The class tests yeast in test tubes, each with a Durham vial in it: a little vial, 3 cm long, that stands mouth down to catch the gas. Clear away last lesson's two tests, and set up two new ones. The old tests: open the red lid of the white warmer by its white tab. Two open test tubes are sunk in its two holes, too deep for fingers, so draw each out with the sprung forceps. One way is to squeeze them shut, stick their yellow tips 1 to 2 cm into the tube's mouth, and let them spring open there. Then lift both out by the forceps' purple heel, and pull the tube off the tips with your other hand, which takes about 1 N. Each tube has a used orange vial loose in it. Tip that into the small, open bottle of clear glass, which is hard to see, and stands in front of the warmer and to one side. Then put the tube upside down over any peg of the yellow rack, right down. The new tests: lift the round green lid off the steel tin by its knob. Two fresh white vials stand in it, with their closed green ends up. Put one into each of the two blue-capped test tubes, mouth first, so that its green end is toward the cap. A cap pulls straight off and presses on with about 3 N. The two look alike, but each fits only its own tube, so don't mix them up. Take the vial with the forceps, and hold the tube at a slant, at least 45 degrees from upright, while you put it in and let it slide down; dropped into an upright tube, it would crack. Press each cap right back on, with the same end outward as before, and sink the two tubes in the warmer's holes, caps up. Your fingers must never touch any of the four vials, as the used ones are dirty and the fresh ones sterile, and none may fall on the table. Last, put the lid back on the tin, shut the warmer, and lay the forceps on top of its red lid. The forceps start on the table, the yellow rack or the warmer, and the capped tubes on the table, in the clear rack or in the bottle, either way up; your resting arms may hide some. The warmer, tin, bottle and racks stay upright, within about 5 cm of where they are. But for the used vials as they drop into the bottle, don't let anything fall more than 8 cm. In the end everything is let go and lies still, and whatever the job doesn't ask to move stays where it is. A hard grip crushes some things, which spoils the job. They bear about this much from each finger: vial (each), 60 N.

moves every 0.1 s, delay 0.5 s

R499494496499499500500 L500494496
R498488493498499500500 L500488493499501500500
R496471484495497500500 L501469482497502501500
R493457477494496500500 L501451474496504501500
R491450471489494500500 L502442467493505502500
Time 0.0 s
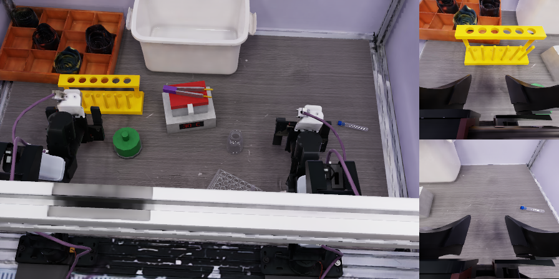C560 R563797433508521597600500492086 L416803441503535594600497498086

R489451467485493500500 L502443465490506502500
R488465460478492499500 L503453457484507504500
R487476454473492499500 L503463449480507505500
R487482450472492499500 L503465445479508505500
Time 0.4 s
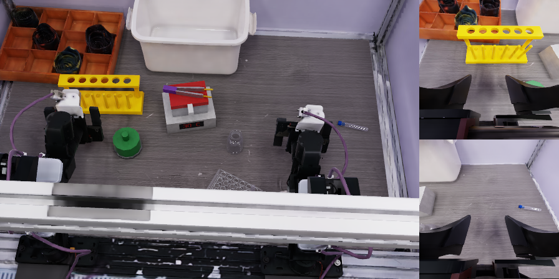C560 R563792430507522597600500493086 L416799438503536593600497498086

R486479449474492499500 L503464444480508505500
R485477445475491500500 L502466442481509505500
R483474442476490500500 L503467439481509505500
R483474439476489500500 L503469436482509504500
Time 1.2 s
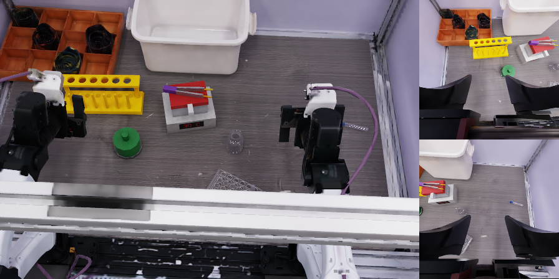C560 R559757410499541591600498502086 L417760417510547588599499489086

R494506483490495500500 L500501481493503502500
R495502491495496500500 L501499490497503501500
R495497495499497500500 L501495495
R496494497 L500493498
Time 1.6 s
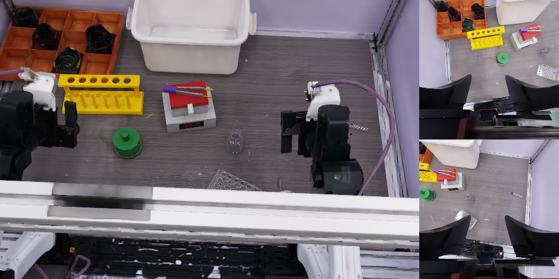C560 R556745395493553584600499509086 L418748402515557581598500482086

R496493499 L501492499
R498493499 L501492500
R498495500 L501495500
R498498500 L500498500
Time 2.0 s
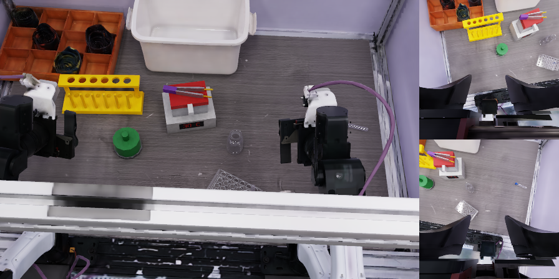C560 R555748390491563577599499512086 L418749396516563576598500480086

hold
hold
hold
hold
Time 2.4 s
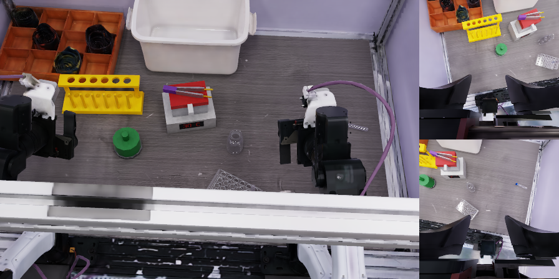C560 R554747390490562578599499513086 L418748395517562576598500478086

R494503508498496499500
R487506516497491498500
R472512533495481496500
R460516548494473494500
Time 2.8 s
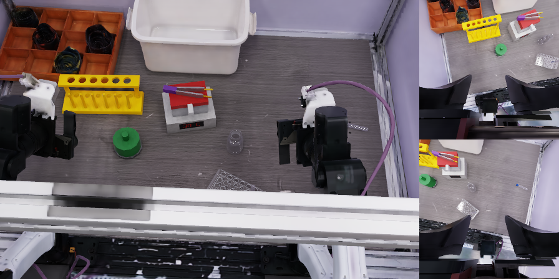C560 R554747390489562578599499515086 L418747395518562576597500477086

R447518562496464494462
R440518570498459495462
R438514571501457498473
R437510569504457501500
R435506567506455504500
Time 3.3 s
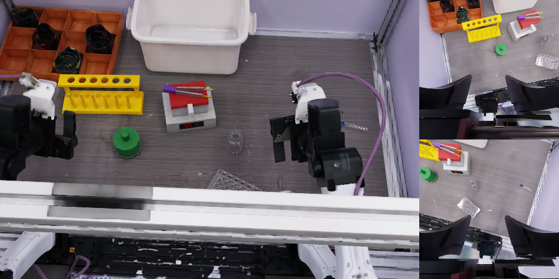C560 R549750394483568572597498525086 L418747395517562576597500478086

R433507567507454506500
R433511565506454508500
R435514561505455509500
R436515554504457510500
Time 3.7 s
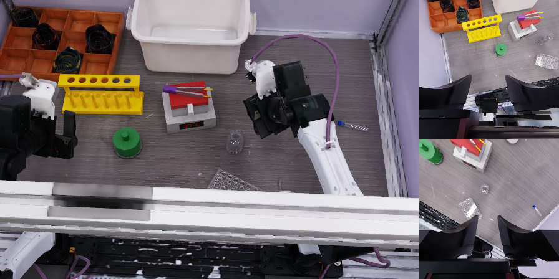C560 R533762413466579551582499557049 L418747395517562576597500478086

R438515548503458511500
R448517528501466510500
R460520511498474508500
R476517491496483506500
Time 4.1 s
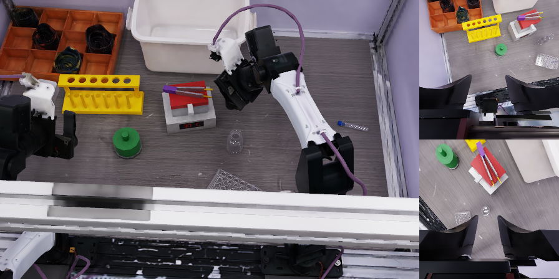C560 R514768436446577533553500585049 L418747395517562576597500478086

R483507488497489505500
R489500488498493505500
R493499489498495504500
R495499490497496504500
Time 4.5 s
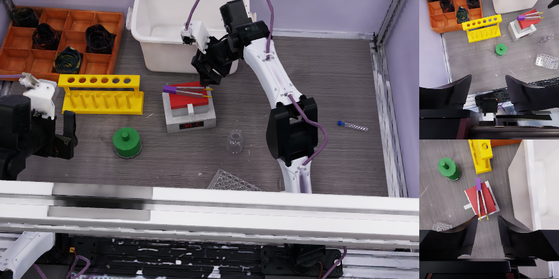C560 R497775457433572517522498598049 L418747395517562576597500478086

R495499491497496504500
R495499491497496504500
R495499491497497504500
R497500491497497503500
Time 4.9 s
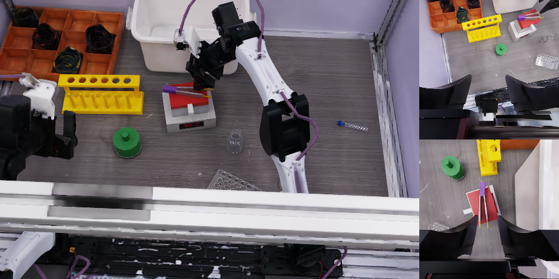C560 R493779456430571510513499599049 L418747395517562576597500478086

R498501493497498502500
R499500495
R500499497
R501499498
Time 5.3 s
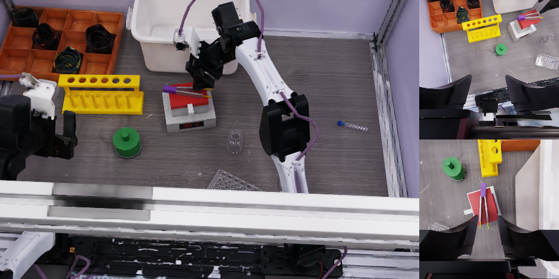C560 R492778456429570509512499599049 L418747395517562576597500478086

R502499499
R502500499
hold
hold
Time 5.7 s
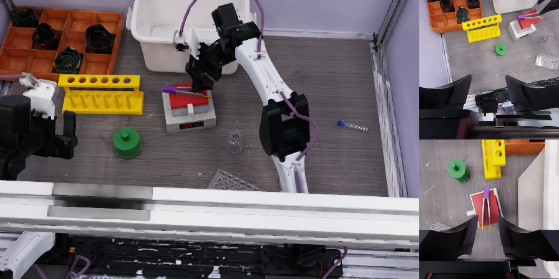C560 R491779454427568506510502600049 L418747395517562576597500478086

R501498501
R501497501
R501497501
R501497501
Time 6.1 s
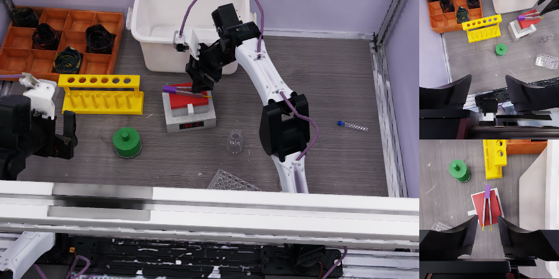C560 R491779454427569505510503600049 L418747395517562576597500478086

R499500501
R498502500
R494508499
R491511500
R489506502504500501500
R488501504505500501500
R490497506506501501500
R491496507506502501500
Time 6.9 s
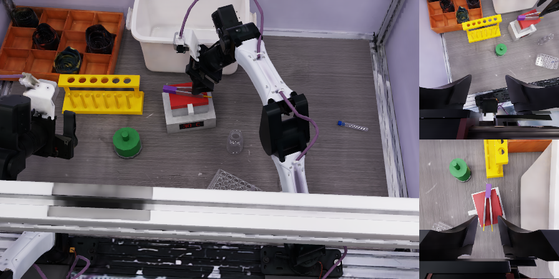C560 R491781453428569504510505599049 L418747395517562576597500478086

R493497506505502501500
R493497507504502501500
R493498507504502500500
R494499506503502500500
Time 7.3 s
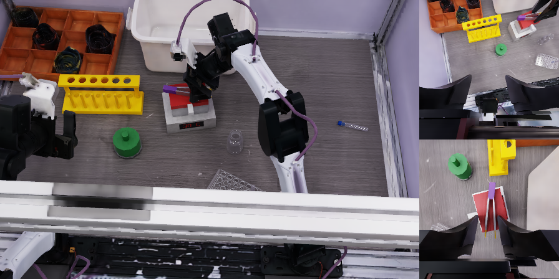C560 R489786451428570501508506599049 L418747395517562576597500478086

R495500505503502500500
R496501505502502499500
R498501504502502499500
R498500504
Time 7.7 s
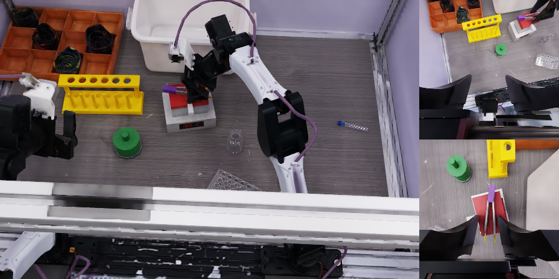C560 R488787452427569503508505600049 L418747395517562576597500478086

R498500504
R498500504
R498500504
R498500504
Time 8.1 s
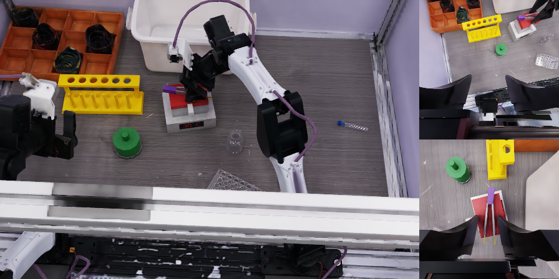C560 R487787452427568503508504600049 L418747395517562576597500478086

R500500503502501499460
R501500503501501499460
R501500502501501500464
R502500500500501500488
R501500500500500500488
R502500500500500500489
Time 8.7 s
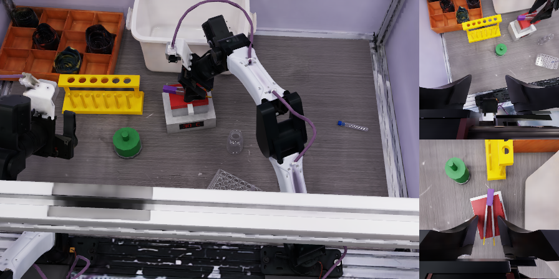C560 R486787452427569504508503600043 L418747395517562576597500478086

hold
hold
hold
hold
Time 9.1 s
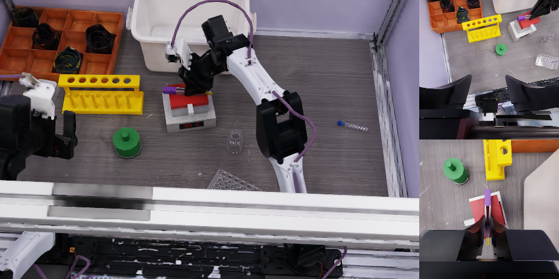C560 R486787453427569506509502600012 L418747395517562576597500478086

R501495500 L503500509500498501500
R501490500 L505501518500497501500
R509480501 L516503541500493502500
R518470502500500499490 L525504561501489503500
R541467504501500498490 L537507571504486503460
R562472503500499497490 L543506574508483502460
R583493500498498497490 L551504568514481501465
R591503497498497498490 L559501563518481499491
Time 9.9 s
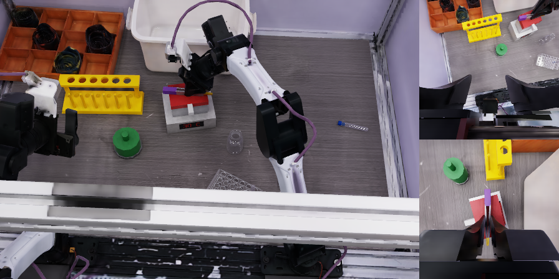C560 R486787453428569505509502600012 L419748397516564575598501478086

R583518493499495501490 L565503553521481498494
R570528489499493504490 L567505545522482496500
R559542489500492506490 L568507532524482495500
R552550493502492508490 L569507524525483493500
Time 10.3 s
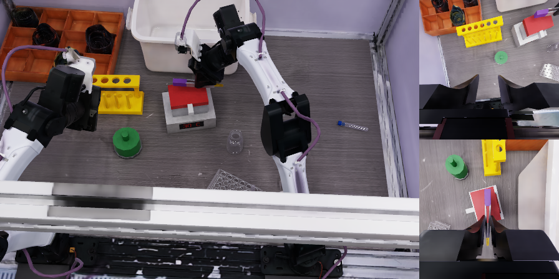C560 R497780455430571507511501599012 L431757416507570571598508483047

R545554496503493509490 L573510513526484492500
R539556502504494509490 L575514504527486491500
R525551505504495509490 L569515496527487490500
R512546504502496508490 L562514491526488489500
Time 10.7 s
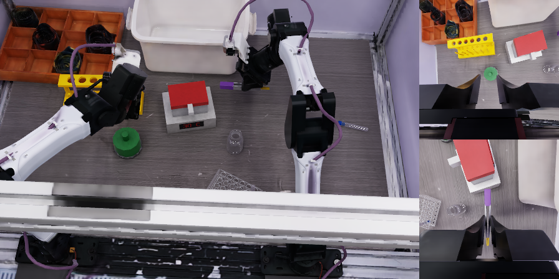C560 R527788456433574507514503599012 L452766430496562578599515493040

R500536501501496508490 L542508499522489489500
R492525501501497507490 L527503507519490489500
R490519501500498507490 L511495513514491491500
R491518499499499507490 L501492514511492493500
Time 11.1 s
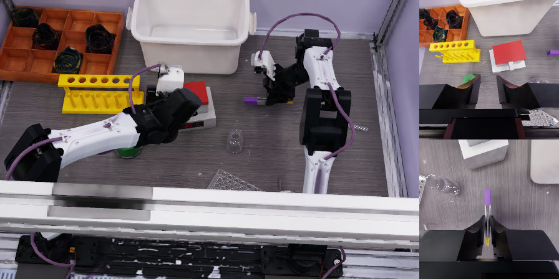C560 R544802454432573505510502599012 L476777432491547588599515502040

R491515499498499507490 L497492510507494496500
R491513498497499507490 L494493507505495498500
R491511497497499507490 L493496503504496501500
R491511497497499507490 L493498501503497502500
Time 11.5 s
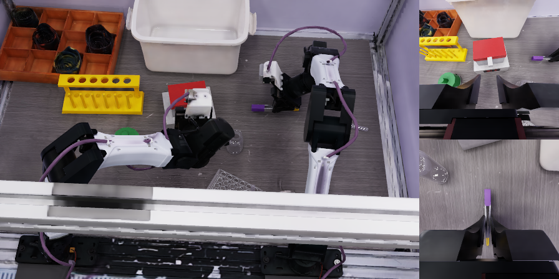C560 R548811455431572506508500600012 L491786431490534594599509508040

R491510497497499507490 L493499500502497503500
R491510496496499507490 L492500499502497504500
R492509496496499506490 L491502499501497504500
R494505498498500504490 L493502499501498504500
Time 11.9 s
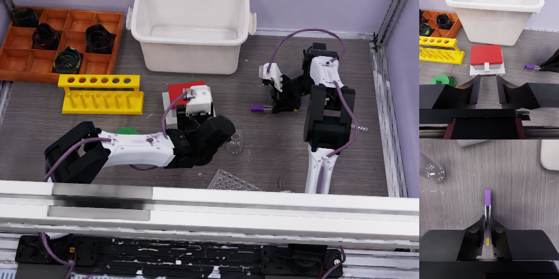C560 R548812455431572507508498600012 L493784434489529595599501511040

R498501499 L495503498500499503500
L497503498
L499502499
L500502499
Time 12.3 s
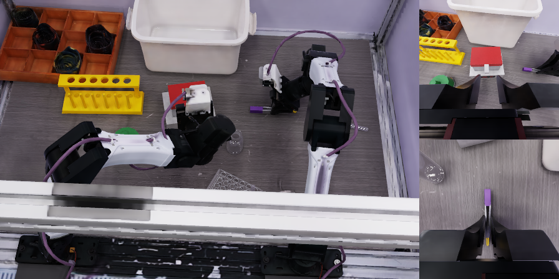C560 R547814455428569506507500600012 L492783434488527595599499513040

hold
hold
hold
hold
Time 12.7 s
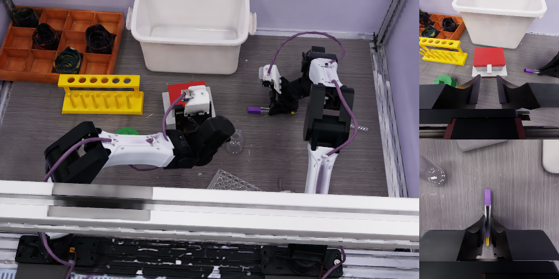C560 R546815455427568505507500600012 L491784434485526595599502515040

hold
R500501499499500500529 L501503502
R500501499499500500529 L501505504499500500500
R500501499499500500525 L501510510498499500500
L502513516
R504496500 L501514521498498498500
R507491499 L504510523499499496500
R512482499499499496500 L508503520500501493500
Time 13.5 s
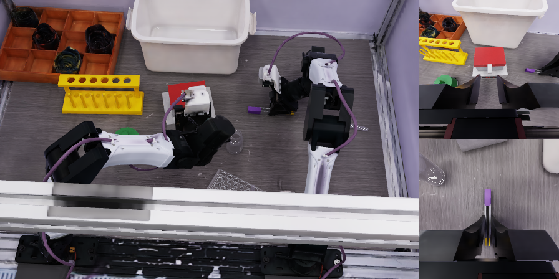C560 R546815455426567505507500600027 L491784434485526595599503515040

R516472499498499492500 L512497518502502492500
R513468501495497479508 L511493517502501491500
R508469499492495467508 L511493513502501492500
R505475496491496456506 L511493509502502493500
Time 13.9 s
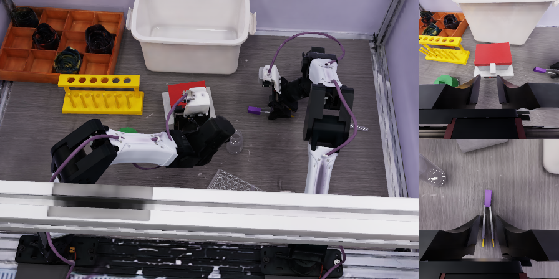C560 R546815455426567505507501600040 L488791437481528594598509517040

R499482490489497451500 L512492508502502493500
R503488487492500447500 L511491508501502493500
R512488491497504445500 L510492507501502494500
R520495494501506453500 L510493507501502494500
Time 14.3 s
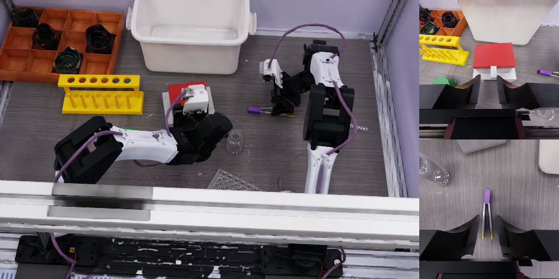C560 R548809456431573503506502600044 L487793440480529594598508518040

R524499499504507462500 L509492506501501494500
R524502503505506475500 L508493505501501495470
R523506504505505483500 L506494503501501497470
R519501506505504489500 L503498501501500498479
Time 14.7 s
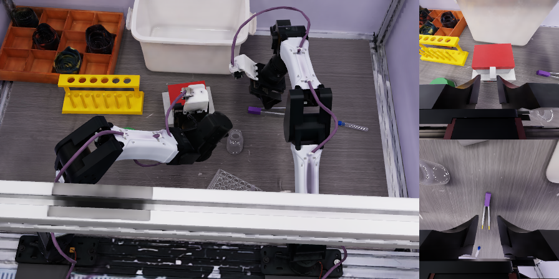C560 R541804456466594494500506600047 L488793441481528594598507518040

R514496508506503493500
R511491509506502495500
R509490508505501495500
R510490507505501495500 L500500500500500500506
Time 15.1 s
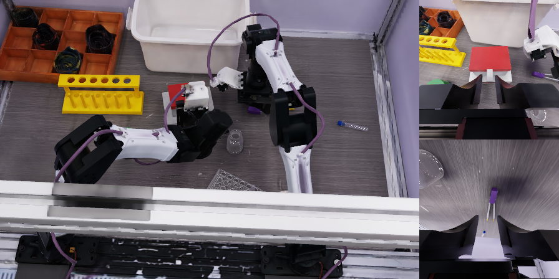C560 R543806453497600493503507600047 L490792442483529594599503517023

R509490506505501495500
R508491506504501496500
R506491504503501498500
R503492502
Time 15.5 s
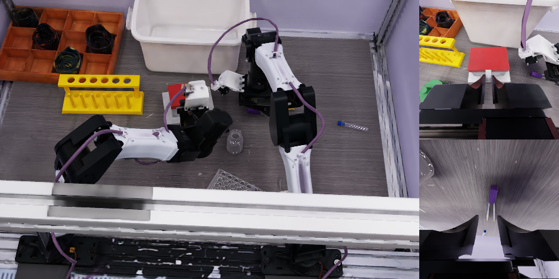C560 R545808453500600494505506600047 L490792442484529594599502516014

R502492502
R500492502
R500493502
R499493502
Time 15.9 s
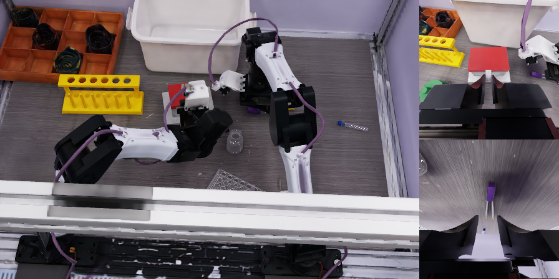C560 R546808454504600495506504600047 L490792442484529594599502516014

R499493502
R498494502
R498495502
R499498502
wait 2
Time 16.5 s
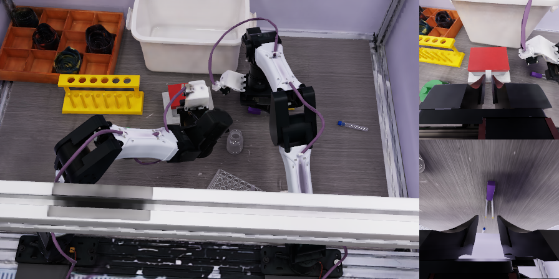C560 R547808454505600496506504600047 L490792442484529594599502516014

R499503499
R499503499
R499503499
R499503499
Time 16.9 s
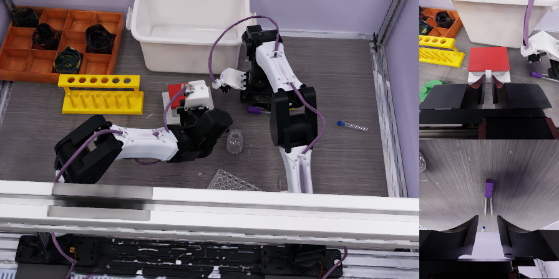C560 R547806455505600498506502600047 L490792442484529594599502516014

R499502499
R499502499
R500502499
R502506500 L500496500
R505509500 L500493501499500500500
R507517499 L499484503497500499500
R510525497 L499474504495500499500
R509528496 L498467508494500499500
R506525499 L498461511494500497500
R503519502 L497456516495499495500
R501518502 L496453521495499493500
R501515500 L495452526496498491500
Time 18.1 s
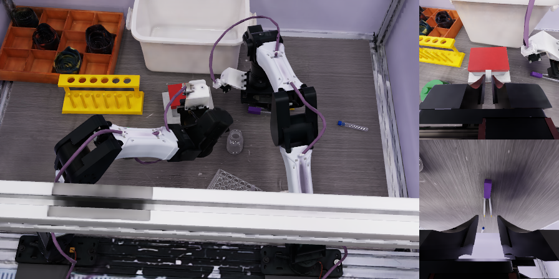C560 R547807455504600498506502600047 L490791442483530594599504516014

R501512499 L494456528497498491500
R501509498 L493464529496498492500
R502508497 L494473527494500495500
R502508496 L495482525493501498500
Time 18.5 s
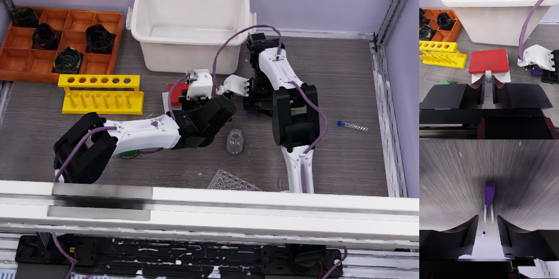C560 R549814454504600497507502600047 L490786444483538591598510515015

R502508495 L495487524492501499500
R502507495 L495491525492502500500
R501505497 L495493527492502500500
R500502499500500500460 L496497526492502500500
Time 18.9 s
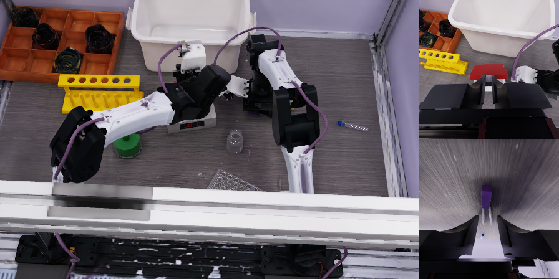C560 R549815455504600499507501600047 L488774454483542589598502517014

R500501500500500500460 L496500523493502500500
R500501500500500500465 L498501515494503500500
R500500499500500500488 L499502510495503500500
R500500499500500500489 L499503508495503500500
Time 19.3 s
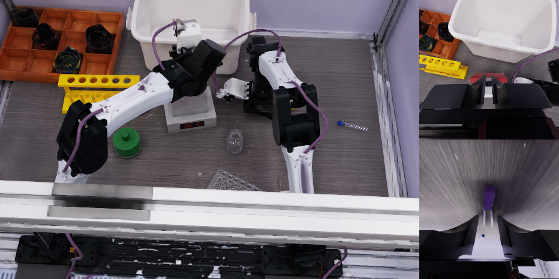C560 R549817454504600498506502600047 L487770464483548586598501519014

R500500499500500500489 L499503509496502500500
L499504509496502500500
L499504508497502500500
L500503505497502500500
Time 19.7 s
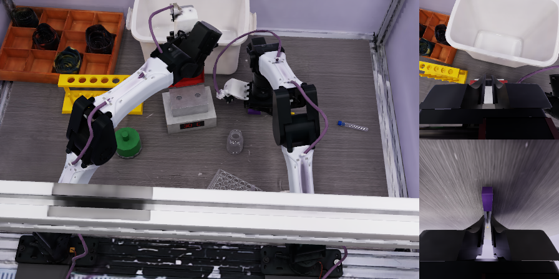C560 R549817454504600498506502600012 L485770472484553583598501519014

L500503504497502500500
L500503505497502500500
L500503504
L501502502
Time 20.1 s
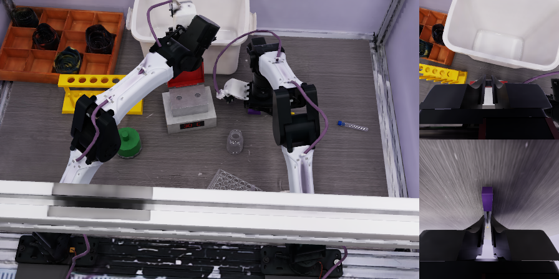C560 R549817454504600498506502600012 L484771475484556581598501518014

hold
L501501499499502501526
L501500499499502501526
L501501499499502501520
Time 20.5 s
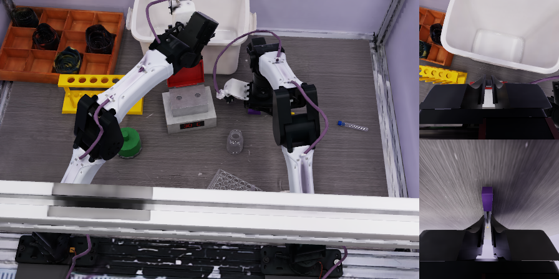C560 R549817454504600498506502600012 L484772477485558580598501518014

hold
hold
hold
hold
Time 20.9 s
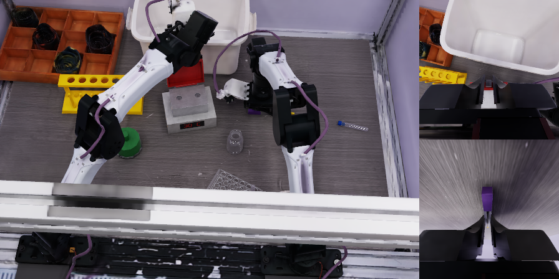C560 R549817454504600498506502600012 L484772478485558580598501518028

hold
hold
hold
hold
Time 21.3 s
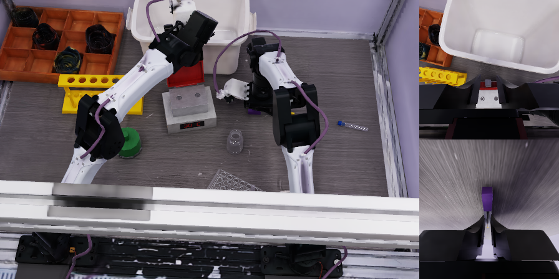C560 R549817454504600498506502600012 L484773477486558580599502516039

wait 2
R500495500 L501495498
R500490500 L502491496
R497477498502502503490 L500480487
R494463496504504506490 L498473477
R485445487509508516490 L486474460492505502500
R478430480515512524490 L474469447488509502500
R468420472519515535490 L461474438481518501500
R458415475522516543490 L455476437477526499500
